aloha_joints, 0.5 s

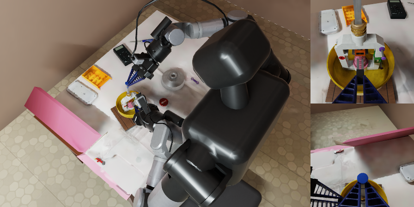R joints -59 -59 48 -101 -105 42 -129, 440 3 255, 22 84 -50, 97 -24 2, 8. L joints -16 26 -54 -127 -27 72 35, 384 24 132, 84 -22 -49, -25 -97 0, 11. Camera -42 415 1153, 32 -39 -86, -78 -62 -1
[-0.280, 0.458, -0.942, -2.214, -0.464, 1.249, 0.614, 0.11, -1.029, -1.027, 0.844, -1.767, -1.830, 0.725, -2.256, 0.08]

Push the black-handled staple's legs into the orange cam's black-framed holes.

[-0.280, 0.458, -0.942, -2.214, -0.464, 1.249, 0.614, 0.00, -1.010, -1.012, 0.853, -1.752, -1.822, 0.714, -2.280, 0.00]
